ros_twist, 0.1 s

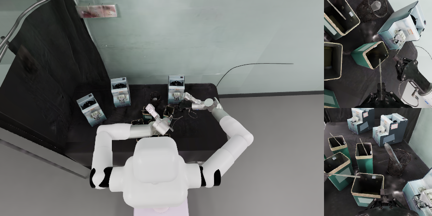R 529 -142 154, 25 84 -47, 97 -24 8, 0. L 419 -98 197, 60 -25 -76, 53 -59 61, 1. Camera -128 -20 1319, 48 -2 -88, -1 -100 1

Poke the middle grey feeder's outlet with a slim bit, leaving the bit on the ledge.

right_twist: {linear: {x: -0.003, y: 0.025, z: 0.001}, angular: {x: 0.00, y: 0.02, z: 0.02}}
right_gripper: {position: 0.000}
left_twist: {linear: {x: 0.050, y: 0.066, z: 0.003}, angular: {x: 0.02, y: -0.22, z: -0.02}}
left_gripper: {position: 0.000}
